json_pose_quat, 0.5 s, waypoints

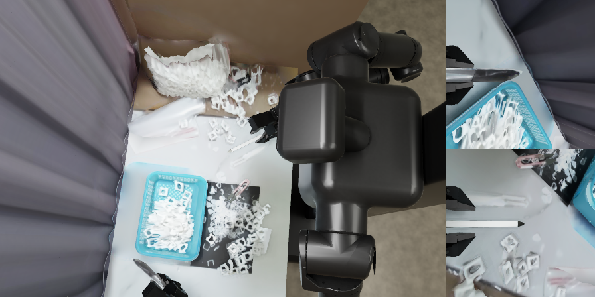R 150 -153 52, 43 27 -86, 54 -84 0, 30. L 424 364 111, 57 -39 -73, -57 -82 -1, 19. Camera 232 228 1366, 3 -24 -97, -99 -10 0
{"right": {"position": [0.150, -0.153, 0.052], "rotation": [0.073, -0.926, -0.270, -0.253], "gripper": 0.030}, "left": {"position": [0.424, 0.364, 0.111], "rotation": [0.107, 0.886, -0.280, 0.354], "gripper": 0.019}}

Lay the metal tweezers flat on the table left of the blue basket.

{"right": {"position": [0.151, -0.154, 0.043], "rotation": [0.070, -0.928, -0.268, -0.249]}, "left": {"position": [0.454, 0.438, 0.054], "rotation": [0.023, 0.932, -0.064, 0.356], "gripper": 0.000}}
